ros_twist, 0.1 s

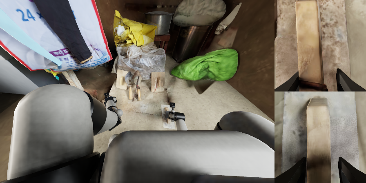R 456 -249 31, 55 -7 -83, -13 -99 -1, 39. L 569 342 42, 48 28 -83, 50 -86 0, 40. Base. Camera 62 60 753, 70 0 -72, 0 -100 0

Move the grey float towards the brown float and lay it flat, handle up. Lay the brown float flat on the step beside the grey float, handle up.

right_twist: {linear: {x: 0.000, y: 0.000, z: 0.000}, angular: {x: 0.00, y: 0.00, z: 0.00}}
right_gripper: {position: 0.000}
left_twist: {linear: {x: 0.007, y: 0.008, z: 0.009}, angular: {x: 0.00, y: 0.00, z: 0.00}}
left_gripper: {position: 0.000}
cmd_vel: {linear: {x: 0.000, y: 0.000}, angular: {z: 0.00}}
